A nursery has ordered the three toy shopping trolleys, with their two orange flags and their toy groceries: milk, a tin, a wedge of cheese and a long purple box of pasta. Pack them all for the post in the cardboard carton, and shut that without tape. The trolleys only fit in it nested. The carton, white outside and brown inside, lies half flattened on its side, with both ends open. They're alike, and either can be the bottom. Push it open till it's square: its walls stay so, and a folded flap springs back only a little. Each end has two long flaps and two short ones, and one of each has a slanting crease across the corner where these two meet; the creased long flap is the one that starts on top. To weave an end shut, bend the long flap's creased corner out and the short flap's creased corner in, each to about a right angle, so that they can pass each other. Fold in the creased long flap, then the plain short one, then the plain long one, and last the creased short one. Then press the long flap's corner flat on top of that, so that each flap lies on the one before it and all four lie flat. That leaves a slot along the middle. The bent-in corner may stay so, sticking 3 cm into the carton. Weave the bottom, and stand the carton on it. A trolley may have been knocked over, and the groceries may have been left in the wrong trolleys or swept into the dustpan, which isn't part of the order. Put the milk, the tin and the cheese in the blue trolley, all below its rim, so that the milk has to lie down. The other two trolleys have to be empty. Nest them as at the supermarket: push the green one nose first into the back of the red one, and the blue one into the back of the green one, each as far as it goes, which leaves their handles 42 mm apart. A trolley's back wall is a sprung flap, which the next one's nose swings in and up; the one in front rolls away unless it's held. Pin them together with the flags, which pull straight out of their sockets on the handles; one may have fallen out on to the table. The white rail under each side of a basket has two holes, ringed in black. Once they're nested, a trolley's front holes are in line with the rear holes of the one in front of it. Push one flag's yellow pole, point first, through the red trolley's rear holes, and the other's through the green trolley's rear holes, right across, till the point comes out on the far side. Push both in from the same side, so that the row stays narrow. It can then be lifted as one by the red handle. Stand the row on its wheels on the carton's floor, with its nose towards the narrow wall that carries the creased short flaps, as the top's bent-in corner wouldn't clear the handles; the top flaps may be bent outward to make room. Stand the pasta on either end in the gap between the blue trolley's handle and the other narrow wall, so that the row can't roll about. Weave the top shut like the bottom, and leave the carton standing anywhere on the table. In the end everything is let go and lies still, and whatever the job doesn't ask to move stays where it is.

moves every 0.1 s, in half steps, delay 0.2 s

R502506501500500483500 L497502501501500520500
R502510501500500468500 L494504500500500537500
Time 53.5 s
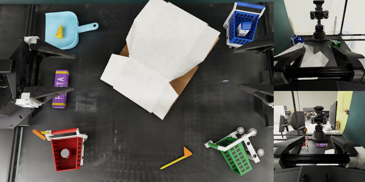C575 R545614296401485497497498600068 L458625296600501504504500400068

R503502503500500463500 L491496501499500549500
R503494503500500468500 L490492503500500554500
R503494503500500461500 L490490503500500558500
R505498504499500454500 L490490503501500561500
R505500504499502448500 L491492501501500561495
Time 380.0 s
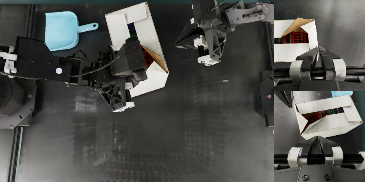C575 R519649324428569495492500600000 L493653302554582519528504404000

L489552539
L492528520
L491506511
L462468513
L435436517
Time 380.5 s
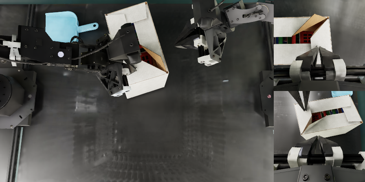C575 R519649324428569495492500600000 L491659310555581519528503404000

L416412522
L406416525
L436452515
L465484505
L486504498
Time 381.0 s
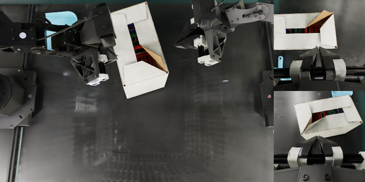C575 R519649324428569495492500600000 L477642314555581519529503404000

L493506497
L494508498
L494506498
L494506498
L496502499
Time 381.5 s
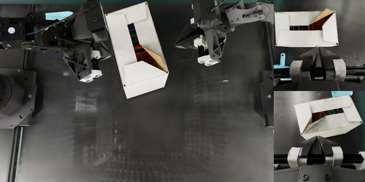C575 R519649324428569495492500600000 L476643314555582519528503404000

hold
hold
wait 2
R479520494 L491490505500502500517
R460542488 L480486511500500500517
R445556482 L474480517498498499512
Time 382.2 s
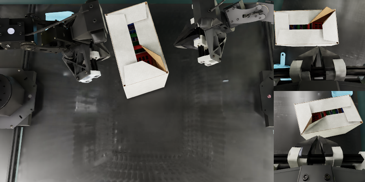C575 R518651324428569495493500600000 L474642314555582518527504404009

R461538484 L480486518
R460512475 L475482520500498500517
R454494464 L467474523500498500517
R448498457 L459468527498498499527
R451508461 L456468530497498501518
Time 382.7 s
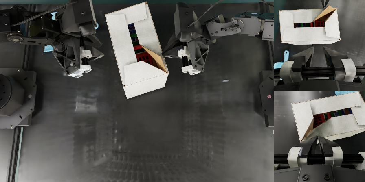C575 R510659319429570495493501600000 L469638317555581519527504404031

R465522475 L473480519497498501510
R475530481 L490488509
R486526486 L503492503
R496520490 L504492501
R502518490 L506492502
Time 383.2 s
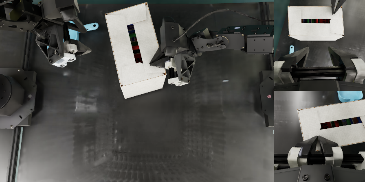C575 R502661315426567496494499600000 L463635320554582518527503404049

R504518489500496494500 L506494502
R517494500500496494514 L504494501
R527468513500496496505
R533450520
R536434538500500500508
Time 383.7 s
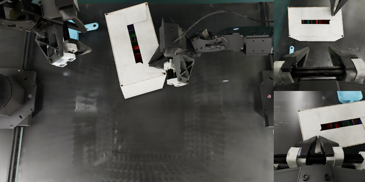C575 R505660314429570494491500600003 L464634320555582518527503404049

R535422551501502503513
R534422555502504505508
R534422555502504505519
R536426555502502505519
R532428554502500505511
